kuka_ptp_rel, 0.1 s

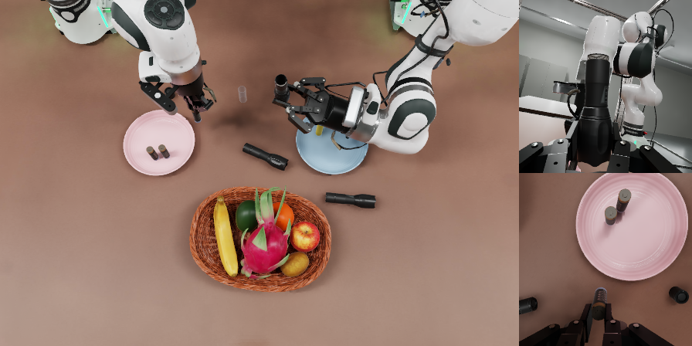R joints 37 8 9 -131 -2 138 88, 357 -149 137, 0 -4 -100, -64 -77 3, 18. L joints -7 33 -16 -126 -99 86 146, 385 68 245, -23 -93 27, -94 29 19, 38. Camera 856 33 1050, -33 -2 -94, 0 100 -2

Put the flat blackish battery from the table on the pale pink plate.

R: PTP_REL {A1 -0.70, A2 0.18, A3 -0.82, A4 -0.33, A5 -0.10, A6 0.64, A7 1.12}
R: GRIP(0.0)
L: GRIP(0.0)
